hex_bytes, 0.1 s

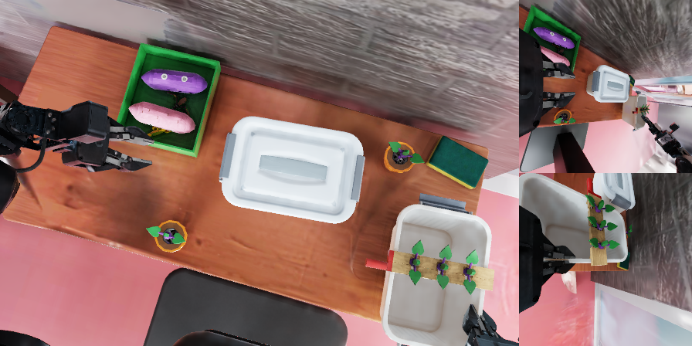R 370 910 -92, 2 79 62, 97 13 -20, 3. L -195 826 180, 71 71 -3, -5 0 -100, 29. Camera 1049, 0 99 17, 100 0 0

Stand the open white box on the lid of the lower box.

800800800800800800FFF800800800800800800B7B
